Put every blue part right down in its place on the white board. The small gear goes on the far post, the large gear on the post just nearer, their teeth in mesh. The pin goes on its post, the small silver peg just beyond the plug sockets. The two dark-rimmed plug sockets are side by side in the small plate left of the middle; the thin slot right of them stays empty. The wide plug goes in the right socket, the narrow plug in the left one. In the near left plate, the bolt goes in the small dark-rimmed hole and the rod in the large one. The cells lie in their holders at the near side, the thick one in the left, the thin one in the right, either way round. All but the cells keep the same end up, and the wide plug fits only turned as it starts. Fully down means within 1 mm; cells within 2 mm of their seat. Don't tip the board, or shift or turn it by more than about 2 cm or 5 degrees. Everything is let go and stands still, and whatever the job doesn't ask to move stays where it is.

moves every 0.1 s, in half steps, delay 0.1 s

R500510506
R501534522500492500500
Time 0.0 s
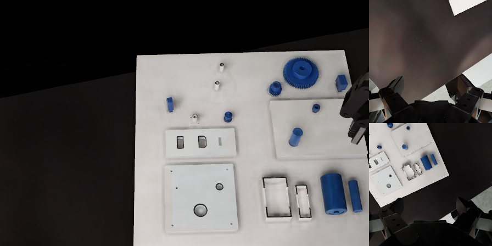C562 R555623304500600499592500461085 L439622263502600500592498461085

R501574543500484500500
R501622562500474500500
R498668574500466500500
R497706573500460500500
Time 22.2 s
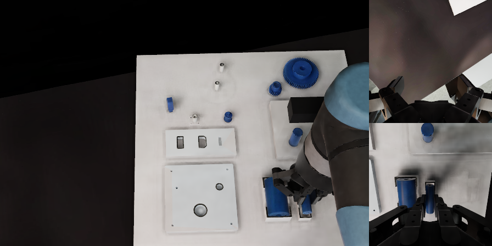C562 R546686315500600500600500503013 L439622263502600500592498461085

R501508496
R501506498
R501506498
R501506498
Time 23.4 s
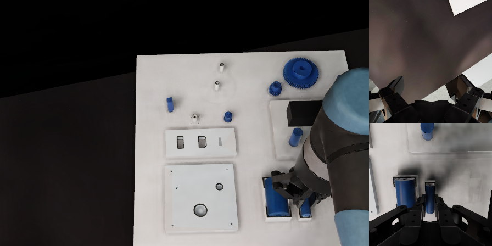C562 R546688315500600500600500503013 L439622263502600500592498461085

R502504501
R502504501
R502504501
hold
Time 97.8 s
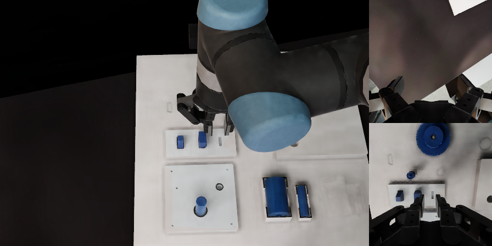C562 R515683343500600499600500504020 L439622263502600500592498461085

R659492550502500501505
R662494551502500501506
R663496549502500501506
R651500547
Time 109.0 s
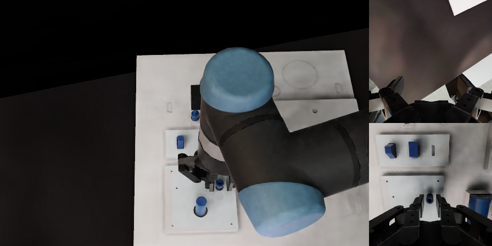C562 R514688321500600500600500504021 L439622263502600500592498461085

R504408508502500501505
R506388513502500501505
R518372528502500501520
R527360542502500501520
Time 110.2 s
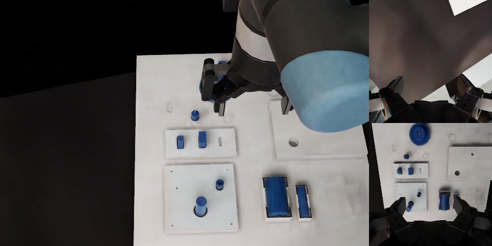C562 R523652334500600499600500504081 L439622263502600500592498461085

R510476514
R505484508
R502488505
R502488505
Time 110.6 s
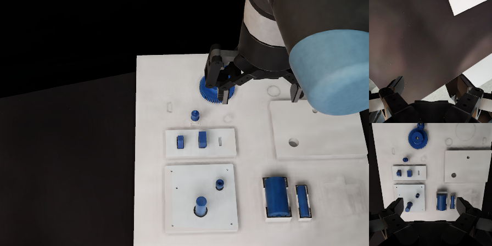C562 R524649336500600499600500504085 L439622263502600500592498461085

R503490503
R501492503
R502496501
hold
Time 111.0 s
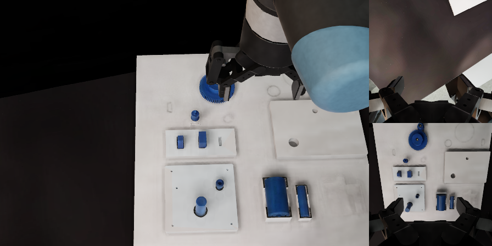C562 R525648337500600500600500504085 L439622263502600500592498461085

hold
hold
hold
hold
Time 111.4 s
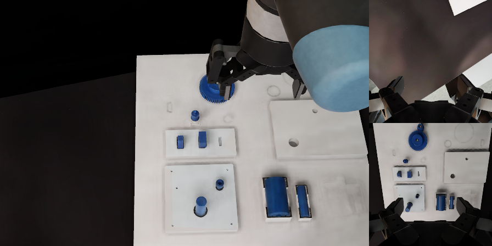C562 R525647337500600500600500504085 L439622263502600500592498461085

hold
hold
hold
hold
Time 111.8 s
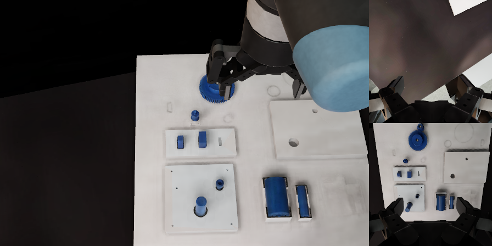C562 R525647337500600500600500504085 L439622263502600500592498461085

hold
hold
hold
hold
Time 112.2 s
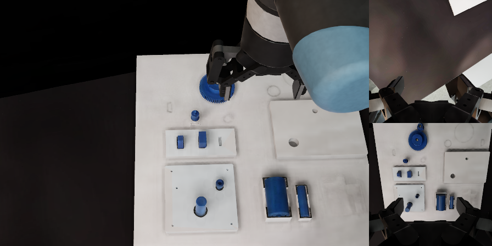C562 R525647337500600500600500504085 L439622263502600500592498461085

done
